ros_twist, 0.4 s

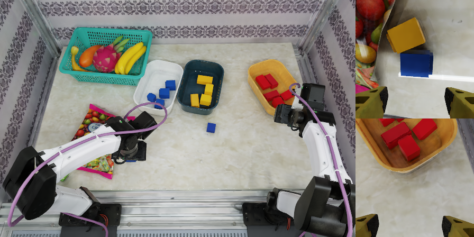R 299 -377 141, 53 -13 -83, -24 -97 0, 59. L 189 178 80, 19 14 -97, 1 -99 -14, 56. Camera -167 2 953, 49 1 -87, 0 -100 -1

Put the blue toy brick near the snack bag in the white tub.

right_twist: {linear: {x: 0.000, y: 0.000, z: 0.000}, angular: {x: 0.00, y: 0.00, z: 0.00}}
right_gripper: {position: 0.060}
left_twist: {linear: {x: 0.007, y: -0.006, z: -0.015}, angular: {x: 0.00, y: -0.02, z: 0.01}}
left_gripper: {position: 0.057}
